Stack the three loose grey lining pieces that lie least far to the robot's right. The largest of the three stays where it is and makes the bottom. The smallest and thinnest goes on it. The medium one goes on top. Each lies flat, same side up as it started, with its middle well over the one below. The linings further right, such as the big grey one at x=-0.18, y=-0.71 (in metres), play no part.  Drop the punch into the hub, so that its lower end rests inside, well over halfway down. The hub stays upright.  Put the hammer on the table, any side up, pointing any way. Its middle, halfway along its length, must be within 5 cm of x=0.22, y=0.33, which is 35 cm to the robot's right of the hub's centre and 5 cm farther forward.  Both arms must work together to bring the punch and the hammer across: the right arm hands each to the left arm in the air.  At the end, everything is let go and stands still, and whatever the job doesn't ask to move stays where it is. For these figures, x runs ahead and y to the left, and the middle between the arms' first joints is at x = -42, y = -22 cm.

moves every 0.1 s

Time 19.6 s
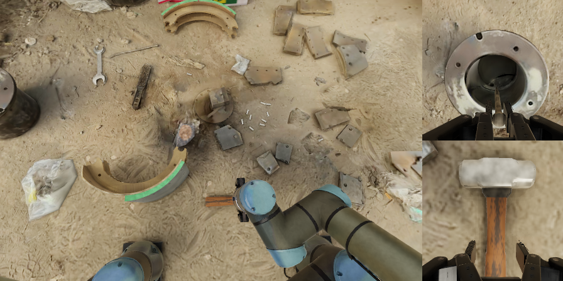C572 R527696256500600500505500400056 L294626340484597517428500431018

R500516499 L500514499
R500514499 L500514499
R500514499 L500514499
R500510499 L500514499
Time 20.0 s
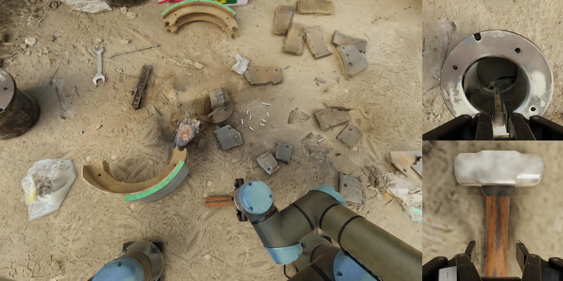C572 R527701256500600500505500400056 L294632340484597517428500431018

R501508499 L500514499
R500503499500500500460 L500514500
R500502499500500500460 L501514500
R500500499500500500460 L501514500
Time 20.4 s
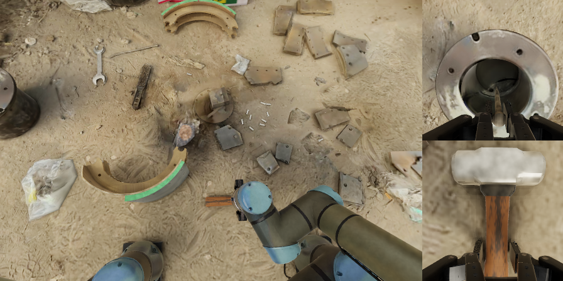C572 R527703256500600500505500400037 L294638340483597517428500431018

R500500499500500500461 L501516499
R500500500500500500466 L500515499
R500500500500500500466 L500516499
R501495500500500502466 L500516500
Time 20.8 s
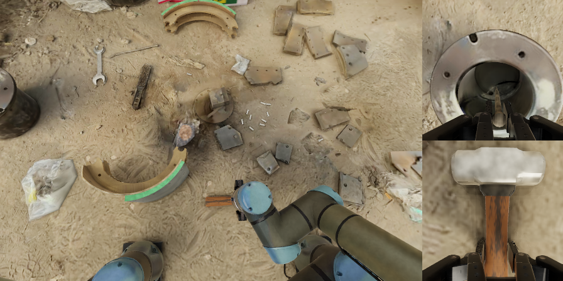C572 R527703255500600500505500400034 L294643340483597518428500431018

R501491500499500504490 L500517500
R501486500499500506490 L500517500
R500485500500500507490 L500517499
R500483500500500508490 L501517499
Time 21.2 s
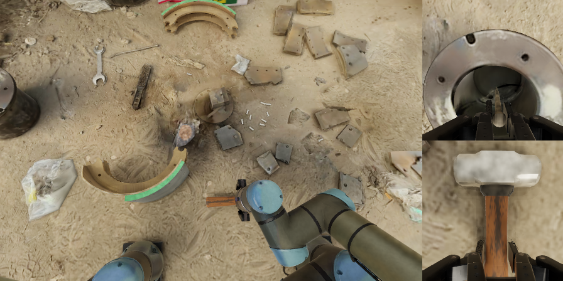C572 R528698255493600499505500400034 L294649340483597518428500431018

R500484501500500508490 L500517499
R501484501500500508490 L500517500
R501484501500500508490 L500518500
R501483501500500508490 L501517499
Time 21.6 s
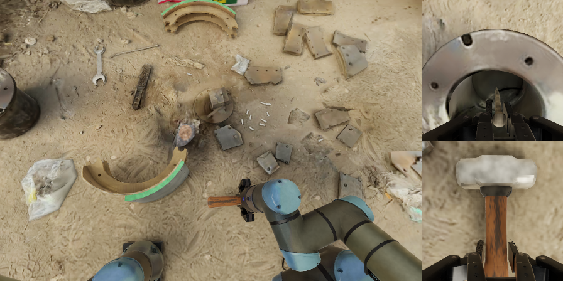C572 R528692255483598499505500400034 L294655339483597518428500431018

R501484501499500508490 L501517499
R502484501500500509490 L500514499
R502484501500500509490 L500512500
R502484501500500510490 L500506500500499500537
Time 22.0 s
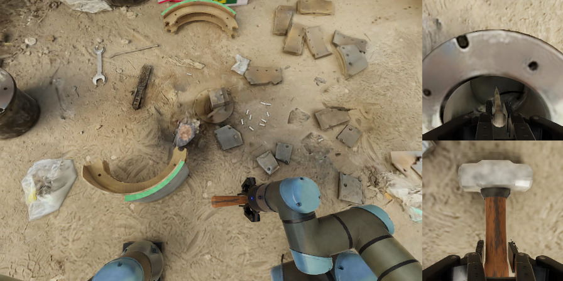C572 R528686255472596498505500400034 L294659339483597518428500431018

R502484501499500510490 L501503500500499500537
R503484501500501511490 L501500500500500500537
R503484501500501511490 L501500501500500500528
R504484501500500511490 L501496501500500500516
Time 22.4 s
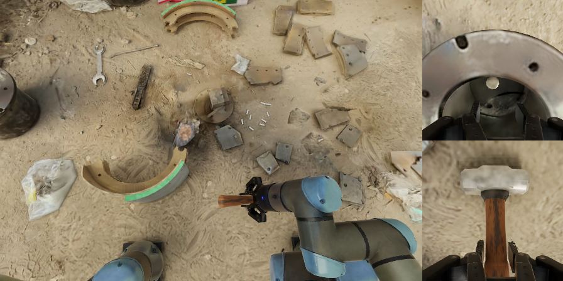C572 R530681255459591498505500400034 L294660339483597517428500430052

R504484501499500511490 L501492501
R503483502500500510490 L501488500
R502482503500500509490 L500484500
R501482503501500507490 L500483500
